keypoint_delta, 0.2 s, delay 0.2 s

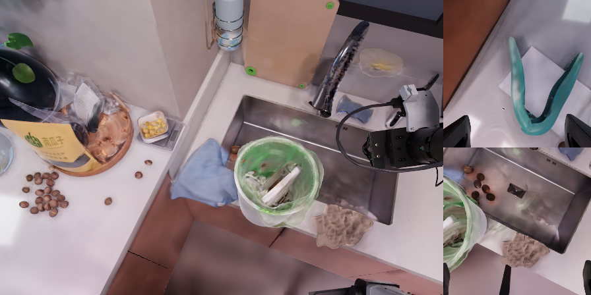R 325 527 265, -4 89 45, 99 -2 12, 98. L -750 709 -128, -48 87 -8, -16 0 99, 69. Camera 842, -2 89 45, 100 2 0

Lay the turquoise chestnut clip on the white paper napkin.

R500500500495500499504500500 L502492500496497505498497496
